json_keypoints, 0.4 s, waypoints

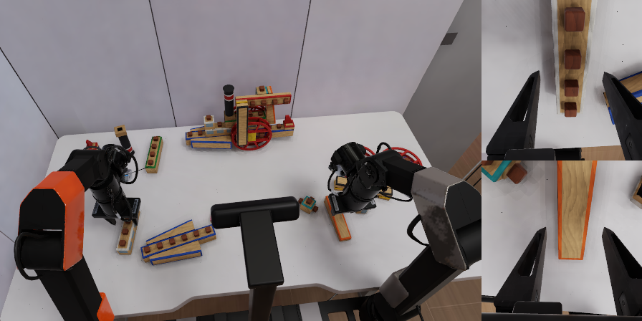R 232 -271 59, 17 3 -99, 7 -100 -1, 47. L 269 298 54, 1 1 -100, -12 -99 -1, 54. Camera -175 45 830, 62 -7 -78, -11 -99 0
{"right": {"points": [211.9, -274.6, 177.7, 229.9, -237.9, 59.9, 234.4, -305.0, 58.9]}, "left": {"points": [267.6, 296.7, 173.8, 264.9, 261.1, 53.5, 273.6, 334.1, 54.2]}}

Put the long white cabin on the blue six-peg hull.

{"right": {"points": [211.9, -274.5, 177.7, 229.9, -237.8, 60.0, 234.4, -304.9, 59.0]}, "left": {"points": [268.0, 298.5, 136.6, 264.2, 261.8, 16.7, 272.9, 334.8, 16.6]}}
